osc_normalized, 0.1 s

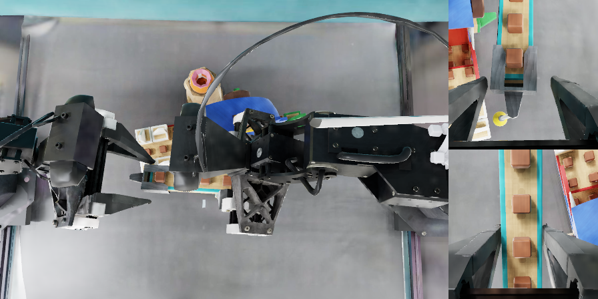R -2 -27 245, -15 41 -90, 98 -5 -18, 31. L 0 96 253, -16 -73 -67, -97 0 23, 53. Camera -13 -23 721, 12 0 -99, 2 -100 0

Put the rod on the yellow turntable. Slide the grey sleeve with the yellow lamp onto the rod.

[0.000, 0.000, 0.000, 0.000, 0.000, 0.000, 1.00, 0.003, 0.014, -0.001, 0.000, 0.006, -0.003, -0.64]
